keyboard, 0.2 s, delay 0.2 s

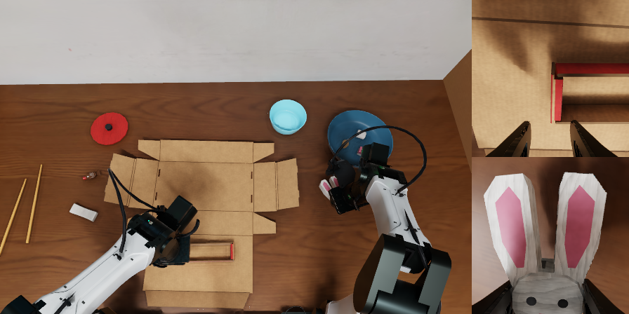R 301 840 242, -4 99 11, 94 0 33, 43. L -151 839 95, 2 100 -4, 100 -2 3, 27. Camera 896, 1 91 41, 100 -1 0

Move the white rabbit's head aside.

R> d1 f9 w1 x43
